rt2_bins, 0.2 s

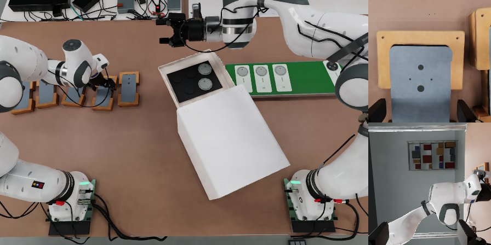R 525 111 402, -2 100 0, 0 0 -100, 89. L 488 438 33, 0 0 -100, -7 -100 0, 89. Camera -76 3 1047, 35 2 -94, -1 -100 -2

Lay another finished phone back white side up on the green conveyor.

0 128 128 128 128 128 128 0 128 128 126 128 128 128 0
